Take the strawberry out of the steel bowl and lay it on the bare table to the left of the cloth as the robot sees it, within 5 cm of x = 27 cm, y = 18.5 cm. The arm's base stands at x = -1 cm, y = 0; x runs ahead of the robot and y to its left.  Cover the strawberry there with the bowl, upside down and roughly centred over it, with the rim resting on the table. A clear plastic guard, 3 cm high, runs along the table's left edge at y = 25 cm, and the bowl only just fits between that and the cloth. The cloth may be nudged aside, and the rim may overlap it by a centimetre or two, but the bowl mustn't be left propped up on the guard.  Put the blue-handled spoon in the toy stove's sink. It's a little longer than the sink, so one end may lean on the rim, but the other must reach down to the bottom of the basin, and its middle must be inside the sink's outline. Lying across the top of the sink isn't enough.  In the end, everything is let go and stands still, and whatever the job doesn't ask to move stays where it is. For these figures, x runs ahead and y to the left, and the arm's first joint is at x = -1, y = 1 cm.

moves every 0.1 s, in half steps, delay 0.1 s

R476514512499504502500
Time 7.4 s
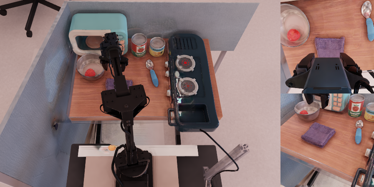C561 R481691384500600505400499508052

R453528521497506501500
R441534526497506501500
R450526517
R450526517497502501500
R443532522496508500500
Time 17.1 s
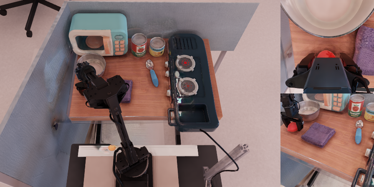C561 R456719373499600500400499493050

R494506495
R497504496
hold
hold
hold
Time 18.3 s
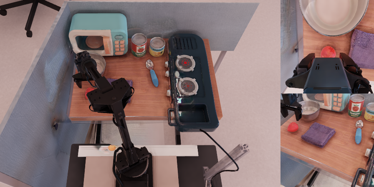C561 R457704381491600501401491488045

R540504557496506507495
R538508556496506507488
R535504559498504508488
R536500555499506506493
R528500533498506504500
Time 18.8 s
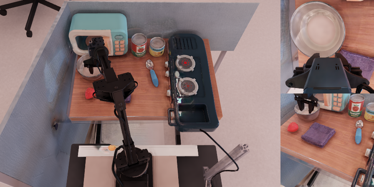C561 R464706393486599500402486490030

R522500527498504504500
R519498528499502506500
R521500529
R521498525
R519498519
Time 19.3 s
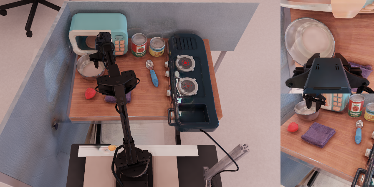C561 R467707398483599500402483491030

R516498517498502504500
R516498517
R518498516
R517498516498502504500
R512496511
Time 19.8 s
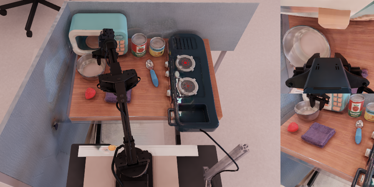C561 R468707402482598500402482490030

R511498506
R508496502
R507496504
R509496505
R508496502
R506496501
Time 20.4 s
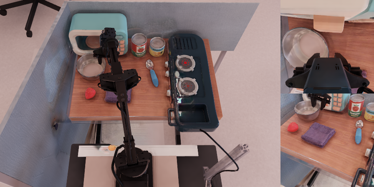C561 R469707402481598499402481491030

R504498502
hold
hold
hold
R490518497
R479538493500496500500
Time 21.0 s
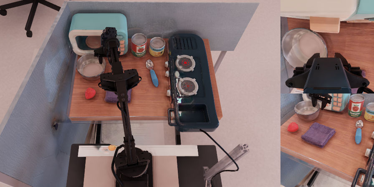C561 R470707403481598499402481492030

R480544494
R485542494
R489530494
R489518494
R489510494500498500470
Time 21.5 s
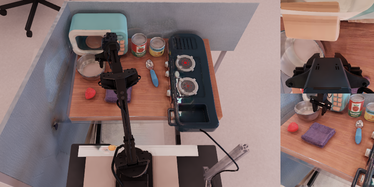C561 R470714402481598498402481493030

R491508495500498500470
R490506497500498500485
R490506497
R491506495
R493506496
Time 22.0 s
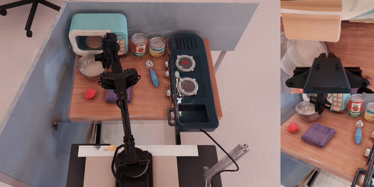C561 R469714402481598498402481492005

R496472495501500498496
R497440494
R498456495
R502470501
R504482505
R504486505
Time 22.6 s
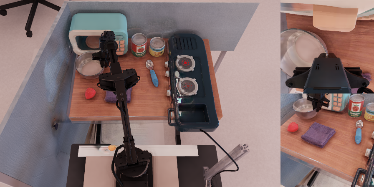C561 R468710401480598497402480490005

R504486505
R505486503
R504490502
R503492504
R502496501
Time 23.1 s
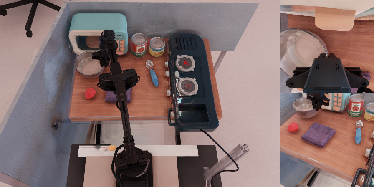C561 R467709401480598498402480491005

R503498499
hold
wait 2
R501498503515494501496
R498496504530484502496
R496490503538480502496
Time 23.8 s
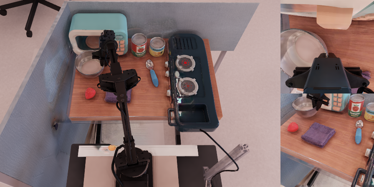C561 R468708402479598506403480486005

R496488498535480502496
R493486496534480500496
R491484495535482498496
R490484493536480496496
R490482493534480495496
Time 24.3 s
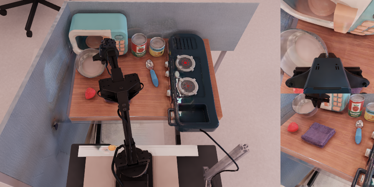C561 R468705402478592533406490466005

R490482493535480494496
R490482493535480494496
R489484487533480493496
R489482487534482491496
R487482486534484491496
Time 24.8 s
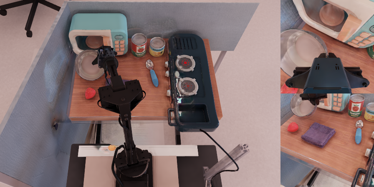C561 R467700401478580556413510452005

R487482486535482489496
R489482483534482486496
R490484481532482485496
R485482481532482485496
R488482480533482484496
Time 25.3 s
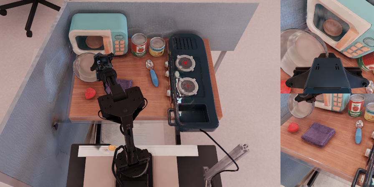C561 R466695398476562574422534447005

R489484478533484484496
R487486477532488485496
R485488476532486483496
R485488476532488483496
R486488475533488481496
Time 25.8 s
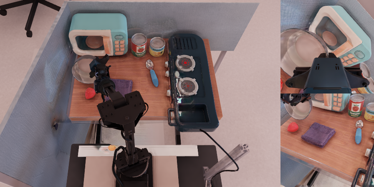C561 R463691393474542587437561452005

R486490475533488481496
R487496473531488480496
R487502473528488476496
R486504475528490476496
R484502474530490477496
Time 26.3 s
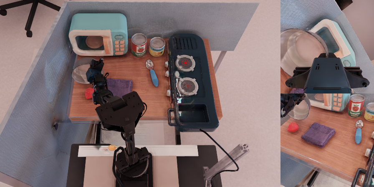C561 R461687388472519594453583469005

R485508472529492475496
R484510474527492474496
R484512474527492474496
R486512475527494474496
R485516476528496472496
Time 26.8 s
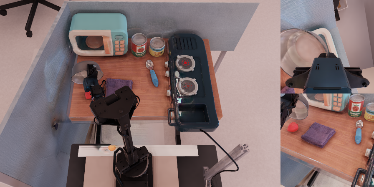C561 R458687383469500595474596492005

R484518478528496472496
R486522479528498472496
R488524480528500472496
R491528486515500485496
R495532493
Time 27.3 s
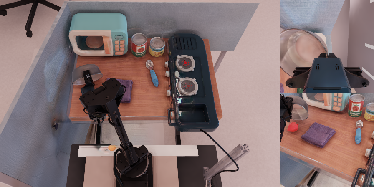C561 R455691378465484592493599514005

R499530493498500499496
R503528490
R507526483495500497514
R509532478488500493505
R511532470484502492505
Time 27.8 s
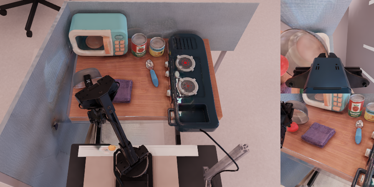C561 R455695376465485592494599514012

R513530466482502491500
R515528458474500489511
R515520454473500488509
R512516459474498489514
R508520468477498488510
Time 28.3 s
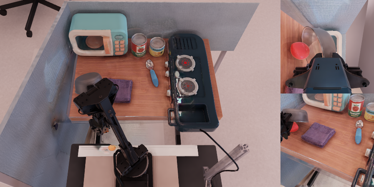C561 R459702367465508593503600492026

R509524475477500488514
R509528478477500488510
R508524480481500490514
R508520481484500492510
R505512487490500493505
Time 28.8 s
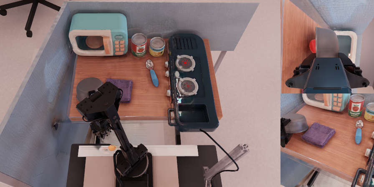C561 R461708363467528590509596473048

R505510487489498492500
R507514486484498492500
R506508489488500493500
R509510491481502490500
R514512491473502486500
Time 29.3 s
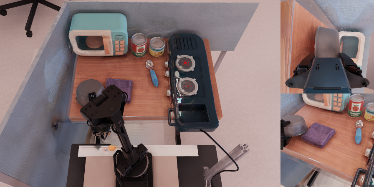C561 R461709361468540586513591462050

R512504490473502488500
R508500489474502489500
R506496492481502492500
R504490502
R504494505
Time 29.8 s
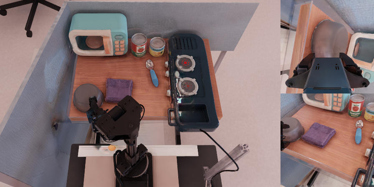C561 R462711357471560575521580444050

R504500505
R504502502
R504502502
R504502502
R504502502
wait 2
